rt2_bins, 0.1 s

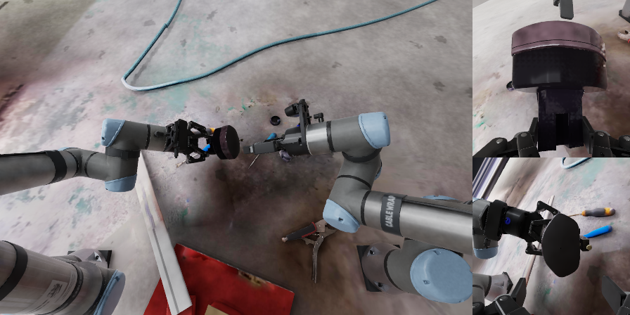R 338 -53 246, 15 81 -57, 46 -56 -69, 88. L 396 71 151, 13 -82 -55, -97 1 -25, 52. Camera 78 -1 785, 39 -1 -92, -2 -100 0

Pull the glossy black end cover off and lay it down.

0 128 128 128 128 128 128 0 128 128 128 128 128 128 221
